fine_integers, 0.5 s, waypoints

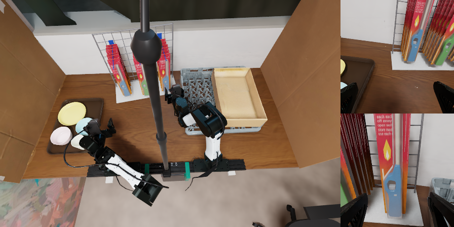R 439 -45 194, 97 25 4, 25 -97 0, 72. L 223 337 200, 99 6 -13, 7 -99 12, 91. Camera -186 -19 976, 49 -1 -87, -4 -100 -1
43932,-4474,19407,-20437,-2542,-21254,7221,22257,33715,19994,23236,2091,20397,9100

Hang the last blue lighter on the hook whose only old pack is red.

40878,-6116,19812,-20515,-2477,-21253,7322,22258,33714,19995,23240,2065,20377,9100
